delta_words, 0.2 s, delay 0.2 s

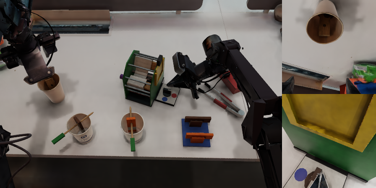R 79 662 496, -85 53 -5, -6 1 100, 0. L -326 502 481, -18 93 33, -88 0 -47, 59. Camera 711, -3 82 57, 100 4 0

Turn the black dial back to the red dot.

R right 18 up 17 near 2 tipaway 1 L right 0 tipaway 0 open 1
